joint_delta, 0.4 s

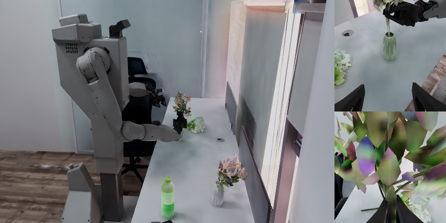R joints -23 -6 60 62 -35 29 38, 487 281 194, 15 96 25, 99 -15 -5, 9. L joints -39 27 36 -103 18 0 71, 317 461 214, 60 -69 -41, -75 -66 1, 58. Camera 571 -1757 980, -9 93 -34, 100 10 0

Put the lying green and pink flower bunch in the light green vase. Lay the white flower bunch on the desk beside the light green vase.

R502515503460503523515491 L502503500501499504499502
